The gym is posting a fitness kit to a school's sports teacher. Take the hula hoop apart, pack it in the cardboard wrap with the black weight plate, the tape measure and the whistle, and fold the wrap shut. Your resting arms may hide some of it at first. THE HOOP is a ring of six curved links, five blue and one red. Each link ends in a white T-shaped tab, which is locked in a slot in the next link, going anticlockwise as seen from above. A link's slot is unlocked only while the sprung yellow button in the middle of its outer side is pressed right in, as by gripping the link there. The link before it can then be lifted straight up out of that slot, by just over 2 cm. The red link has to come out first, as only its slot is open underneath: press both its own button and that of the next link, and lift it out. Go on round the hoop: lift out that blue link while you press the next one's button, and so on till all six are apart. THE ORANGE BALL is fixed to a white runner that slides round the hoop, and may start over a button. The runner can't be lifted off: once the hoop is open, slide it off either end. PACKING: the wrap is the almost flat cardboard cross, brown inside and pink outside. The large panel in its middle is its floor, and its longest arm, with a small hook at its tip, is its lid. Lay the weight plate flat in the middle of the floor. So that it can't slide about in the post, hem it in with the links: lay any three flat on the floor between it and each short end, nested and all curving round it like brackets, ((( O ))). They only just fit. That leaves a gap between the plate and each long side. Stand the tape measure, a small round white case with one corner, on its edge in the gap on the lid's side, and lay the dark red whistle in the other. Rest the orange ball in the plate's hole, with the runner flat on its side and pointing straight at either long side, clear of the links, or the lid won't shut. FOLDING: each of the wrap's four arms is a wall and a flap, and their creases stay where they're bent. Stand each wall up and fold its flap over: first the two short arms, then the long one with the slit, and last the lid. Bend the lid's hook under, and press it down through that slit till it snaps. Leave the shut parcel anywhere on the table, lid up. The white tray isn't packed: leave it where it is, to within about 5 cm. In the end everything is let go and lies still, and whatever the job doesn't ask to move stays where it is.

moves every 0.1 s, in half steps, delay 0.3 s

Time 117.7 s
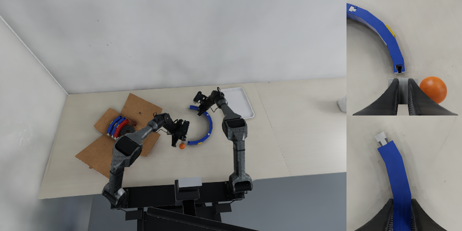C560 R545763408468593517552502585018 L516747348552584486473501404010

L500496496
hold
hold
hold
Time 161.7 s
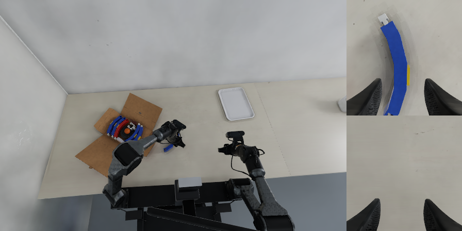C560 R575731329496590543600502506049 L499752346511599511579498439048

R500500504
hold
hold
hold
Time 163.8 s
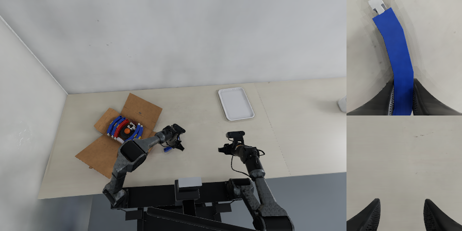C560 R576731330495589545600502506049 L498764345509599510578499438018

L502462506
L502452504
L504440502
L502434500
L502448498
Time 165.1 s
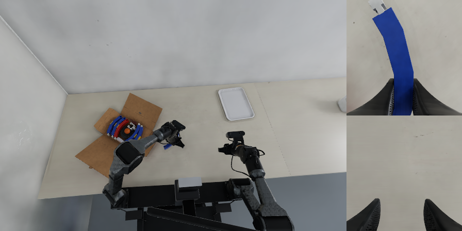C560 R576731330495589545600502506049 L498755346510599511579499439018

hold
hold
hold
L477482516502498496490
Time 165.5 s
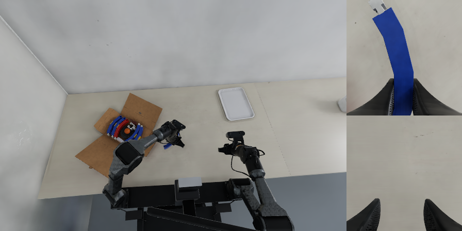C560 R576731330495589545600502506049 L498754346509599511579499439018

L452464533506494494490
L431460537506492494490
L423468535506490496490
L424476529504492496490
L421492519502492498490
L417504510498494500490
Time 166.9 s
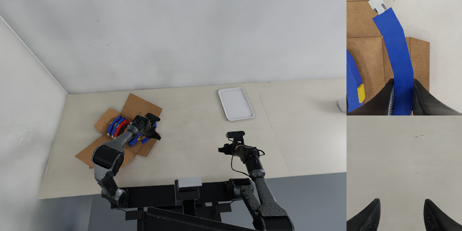C560 R576731330495589545600502506049 L465747354508599513585500447018

L462532491
L478546495
L490556497
L498564498
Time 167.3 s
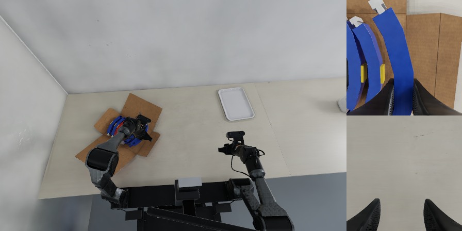C560 R576731330495589545600502506049 L452749351507599511587500451018

L500570496
L494560500
L488548503
L488530503
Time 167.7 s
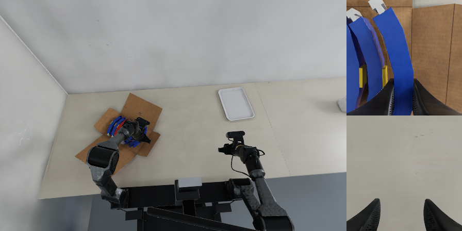C560 R576731330495589545600502506049 L450755351507599512587500450018

L492520497
L496516494
L498516494
L501514492496496500514
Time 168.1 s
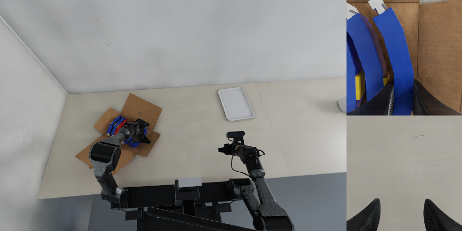C560 R576731330495589545600502506049 L448761352507599513587500450018

L505514492496498500510
L505512492498498500507
L503512492
L501494492
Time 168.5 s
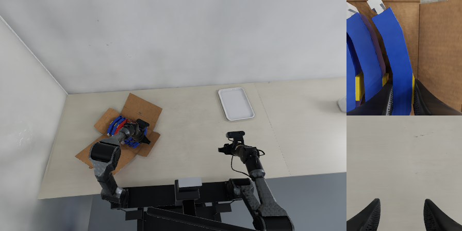C560 R576731330495589545600502506049 L448762352507599513587500450024

L501476492
L501456490
L501442492
L500438496
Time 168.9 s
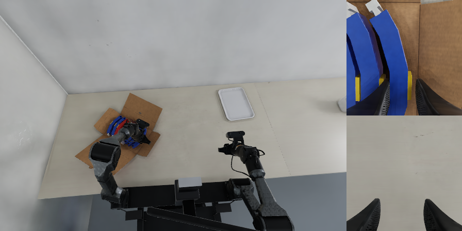C560 R576731330495589545600502506049 L448761352507599513587500451028

L500440496
L500462496
L500482496
L500496496
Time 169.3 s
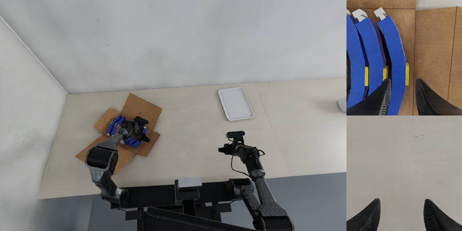C560 R576731330495589545600502506049 L449752352508599513587499451028

L500498498
hold
R473500510495498510500 L479492521500492496500
R448500523493496520500 L459488543503486492500
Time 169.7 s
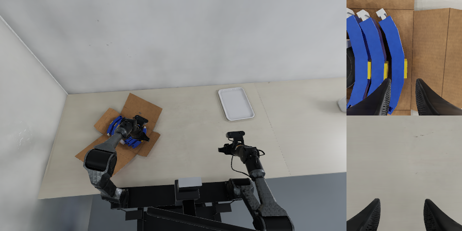C560 R576731330495589545600502506049 L449749351508599512587499452028

R442496528495496522500 L451488547503484492500
R434498534492496524491 L445498544501484488494
R427498537490498525491 L441504544499484488494
R421498539490498529495 L435506546497484486500
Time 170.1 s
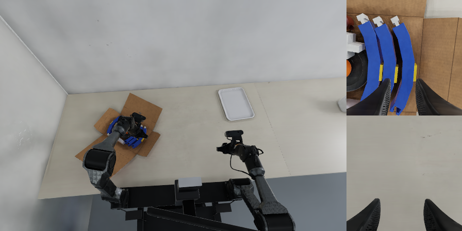C560 R573731331492589544600506507049 L446747354509599514589499455028

R442498530493500522500 L454508533497488490500
R438500528493500522494 L450512527497490488500
R430504529489500521494 L442518526497488484500
R417504534488500525500 L430522531497488482500
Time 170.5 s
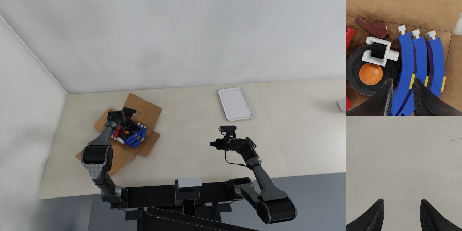C560 R560731336476590538597522508041 L435746364513598517593494465022

R438502528491502519500 L448518523497490486500
R436504526491502519494 L446516520499490486493
R428506525487502521494 L438514520501490486493
R416508528484502525500 L426514525503488484500
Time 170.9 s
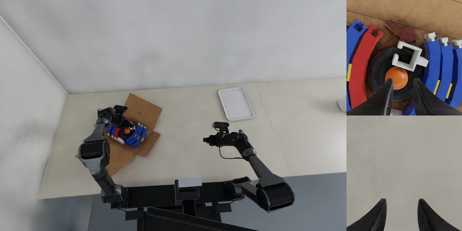C560 R549732339466588531594534507035 L425747369518597518595487472022

R436506524489502517500 L445512516501490488500
R434508522489504517493 L445506514505490488500
R427514519487504517493 L437500514507490490500
R416518522483506521500 L427496517509488489500
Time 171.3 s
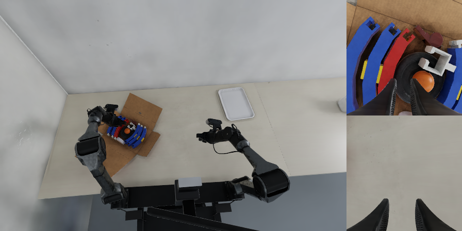C560 R538733342456586525589545502030 L414749373523595521596482478016

R437512518487504515500 L441500512507490492500
R437514514487504513494 L443498510509490493495
R427520513485504515494 L435496508511490493495
R415526512483506517500 L427492511513488493500
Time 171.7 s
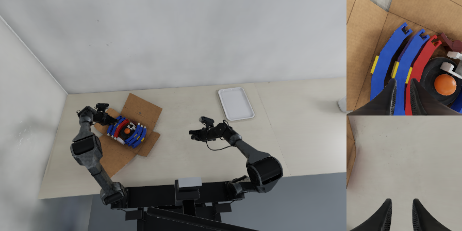C560 R527735345448583519584554496023 L403748375525593527596479483016

R437518510487506513500 L441496506508490495500
R437522508487506511494 L440496504508490495500
R429528505483506511494 L434496501510490495500
R419534506481508513500 L424494501512490495500
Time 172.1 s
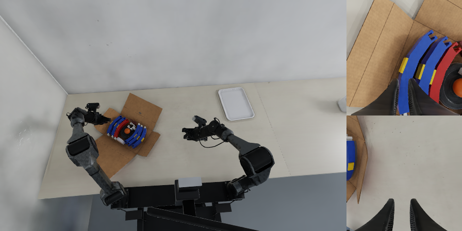C560 R517738346442580514580559490018 L394746377525591533597478487011

R438526504485506509500 L440498500510492495500
R440528500485508509500 L440504498511494493500
R434536499483508509500 L434510495511494493500
R424544499479510511500 L424512495513494491500
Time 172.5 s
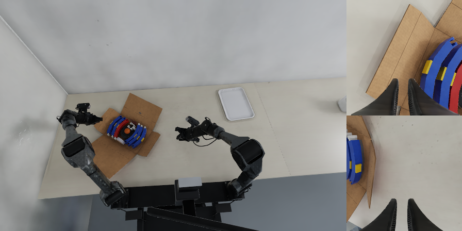C560 R506742347438578510576563482013 L382744378524589540597478492011

R442532496485506507500 L442512494511494493500
R442534494485506507493 L458534495509498487495
R437542490484508505493 L470558498509504481495
R435546489482510505500 L476570500510506477500
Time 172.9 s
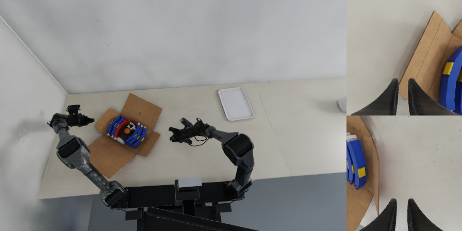C560 R495748347434575506571564471013 L369745377524585547597476495011

R439544490484508505496 L490570499507506478496
R444538494486508503500 L504564500505506480500
R452530501492506501500 L524548502505506486500
R455522507496504502500 L536534502505504492500
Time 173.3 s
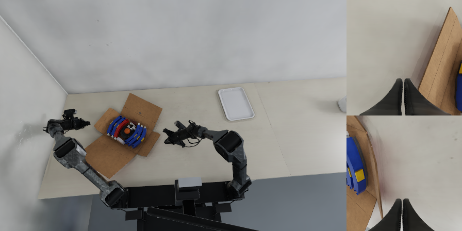C560 R486755346432574502568563463001 L364753377531581550594468493001

R457518509 L542522499502502494500
R459518509 L542514499
R459494509 L544480497504502496500
R461472509498500502500 L546454495504504496500
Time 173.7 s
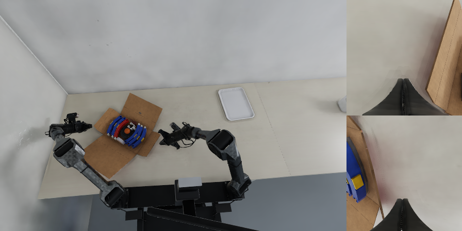C560 R478759346432573501566563459000 L367761376538578550592462490000

R457452511 L553444490504506494500
R453444511500500500500 L565444486505508490500
R443440514 L577456481503508486500
R435442516 L584466480503510486500
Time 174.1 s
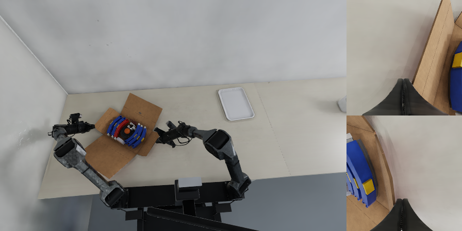C560 R472758349431572502564563457000 L372757375538577550592462489000

R437456514500498502500 L577480481501510486500
R445474510 L569490485501510488500
R455486509498500500500 L561498486501510488500
R459490509500500502500 L559502486499510488500
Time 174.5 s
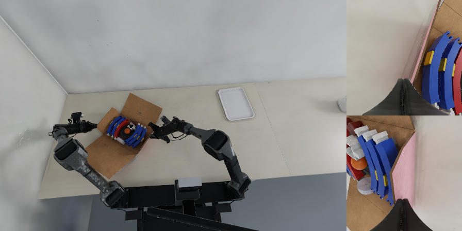C560 R463748353430572504564564457000 L380750372541576551590460486000

R468506506500500500500 L557508484499510486500
R476524502498498496500 L555516484499510486500
R480538499494496494500 L549522485503510486500
R482544497494494494500 L549530485505508488500
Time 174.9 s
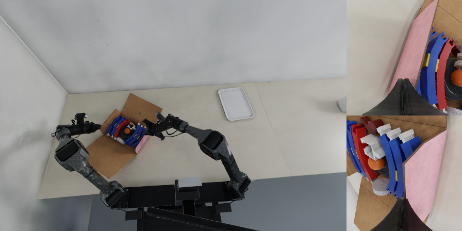C560 R457745356429571505562565457000 L386749370545575549589457484000

R482540497496494494500 L545530487505508488500
R482538493496494496500 L543532487503506488500
R485534491496496496500 L539530487501506488500
R491526489496496496500 L541528483497506490500
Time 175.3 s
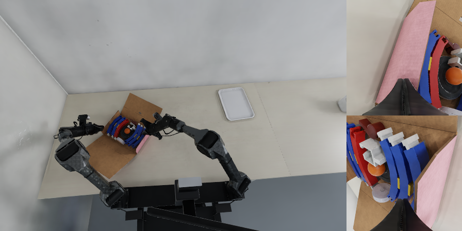C560 R453748358430571505562565457000 L390750369548572550587456480000

R495518490496496496500 L542526479495506492500
R497514490496496496500 L544524477495506492500
R499512490 L546522475495508492500
R499512490 L544520477495506492500
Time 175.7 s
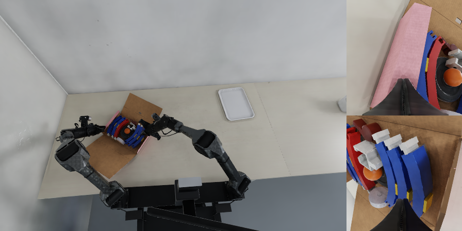C560 R451752359430571504563564457000 L393751369549569553587455478000

R499512490 L535520480494506494500
R499510490 L527520484494504494500
R499508492 L521516489494504496500
R500504496 L519516489496504496500
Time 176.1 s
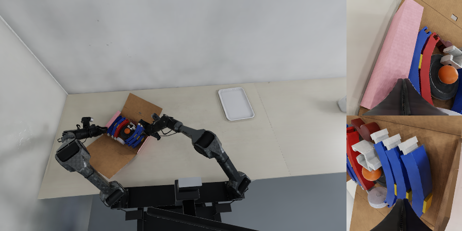C560 R450752359430572503564564457000 L396752367551569552586454477000

L519516489496502496500
L515514491
L506508496
L496502502
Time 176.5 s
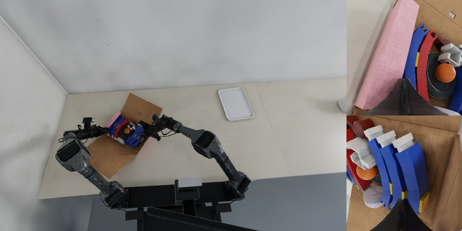C560 R450753358431573502565562457000 L398753366552569551585453477000

L496500504
L496498504
L496498504
L496498502
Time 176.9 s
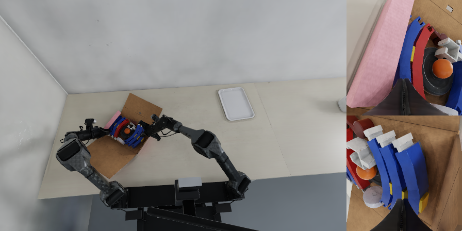C560 R450753357431573502565562457000 L400754365554569549584451477000

L496498502
L496498502
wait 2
R504466500 L496468496
R510432499 L495436490500498498500
R533424486494500500500 L478440466498490496500
R550424475490500499500 L462458445498486494500
R566438468488500497500 L451482430496482494500
R568478467484500495500 L445490432498480498500
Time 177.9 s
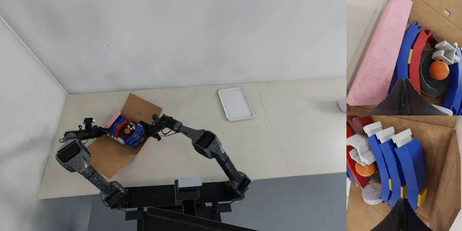C560 R451752356432574500566561457000 L400752365553569550584451477000

R565504464480502493500 L438488440500480502500
R563522464481502491500 L434486445504480506500
R540512475486502495500 L456488463502488506500
R521508487492502499500 L458486463501488508500
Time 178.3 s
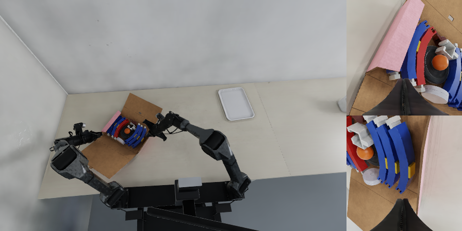C560 R461743351435576494569556453000 L390747356547568557585449489000

R508508497496502500500 L449482460503484510500
R508514499496504500500 L435478453503480512500
R496514502 L427476447503478514500
R486514505 L432472445503478514500
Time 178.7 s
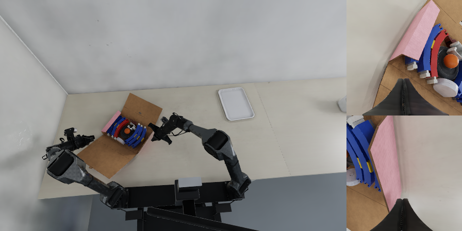C560 R468747347438578489571549449000 L381745351540568562587452496000

R478514506 L434470443503480514500
R471508510 L440472438503480510500
R469506510 L445474432503480510500
R469504508 L449472430503480508500
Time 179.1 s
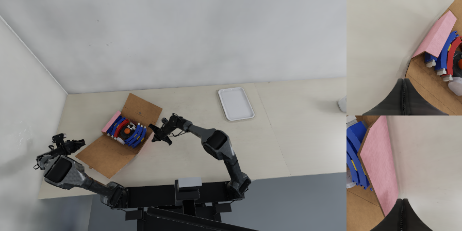C560 R468749346439578488571547448000 L368741342526568568590458508000

R467496512 L467484424502480502500
R463488515 L484496419502480494500
R463482517502502502500 L494504417503480490500
R467484514500504504500 L515522429501484482500
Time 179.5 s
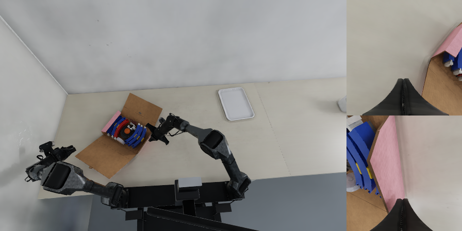C560 R463751348438578488570548447000 L357737331512568572591463520000

R469486512502504504500 L534536440502488474500
R473486510502504504500 L541540457502492474500
R471486510502504504500 L546542467502494472500
R471486510504504506500 L548540475502496474500
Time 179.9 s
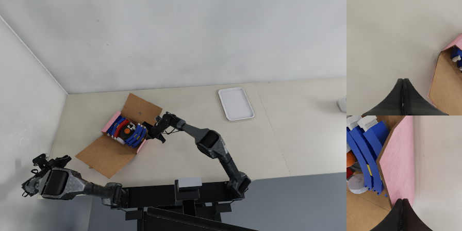C560 R459750350439578488571547447000 L355738319506567574586459530000

R475488508504504504500 L541530483503498480500
R475496510502502502500 L529516490503502488500
R473504512500502500500 L518506495503504492500
R473510512500502498500 L514500499502502494500
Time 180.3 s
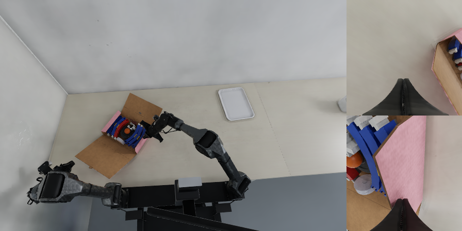C560 R455749351438578489569548447000 L361746313511565575577447535000

R477514508 L512500499
R482518505 L512500499
R482518505500502500500 L512500499
R479520507 L510500499
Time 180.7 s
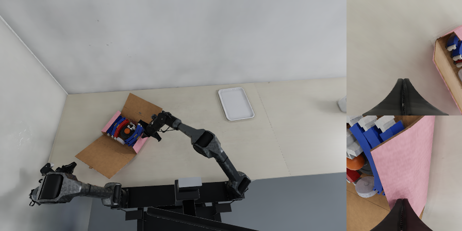C560 R453750353439579489571547447000 L363747312512565575576445535000

R480520505 L508500499
R484522505 L506502500
R490522503
R496520502
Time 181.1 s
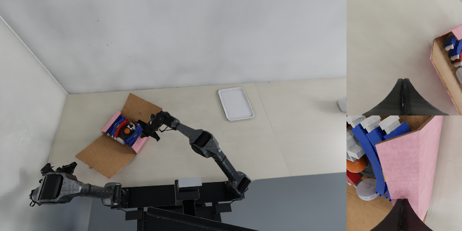C560 R450750354439578489571547447000 L364747312513564576575443535000

R500520500
R500520498
R500520498
R500520500
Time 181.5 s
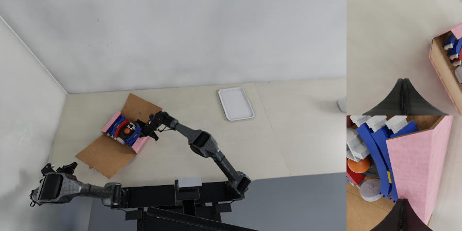C560 R448751354438578489570548447000 L364747312514564576575443534000

R500520500
R500518500
R500514498
R502510498
R502508498
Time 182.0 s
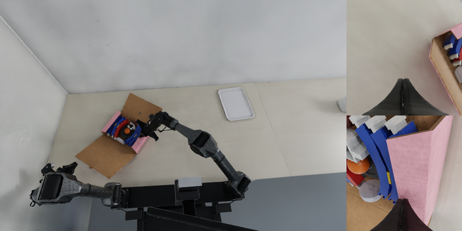C560 R448751354438578489570548447000 L364747312514564576575443534000

R502506498
R504506498
R504504498
R502504498
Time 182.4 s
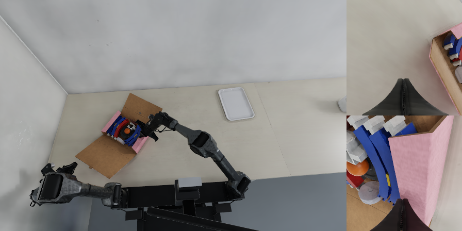C560 R448752354438578490569548446000 L364747312514564576575443534000

R502504498
R502504498
R502504498
R502504498
R502504498
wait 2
R510470505498500500500
R515438513496502502500
R534442532491506507500
R551448552487508513500
R559450572487510519500
R542452561491508519500
R540454559495510522500
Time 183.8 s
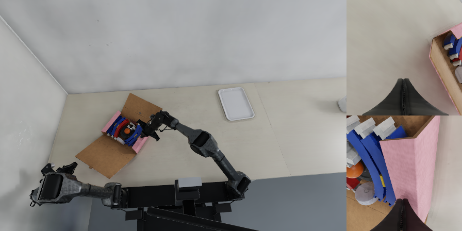C560 R450752354440579487570544444000 L364747312514564576575443534000

R540458559494512526500
R544458565492514530500
R532454558498512526500
R536460559498514524500
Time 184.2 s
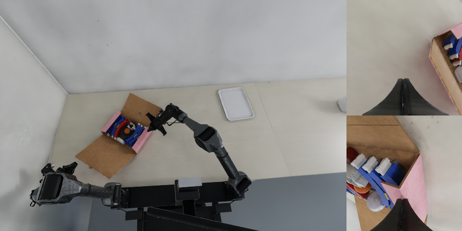C560 R461752364435574484563542435000 L364747312514564576575443534000

R540468555496514524500
R548472557492516524500
R537468551497512520500
R536466557500516522500
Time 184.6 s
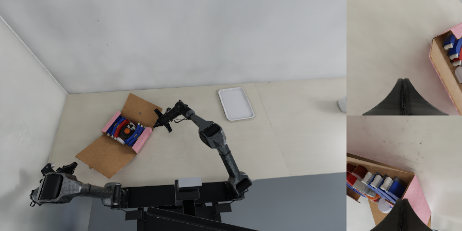C560 R470754372428567485554542427000 L364747312514564576575443534000

R538468563502518524500
R543470571502522526500
R534466562504518522500
R525460574512520523500
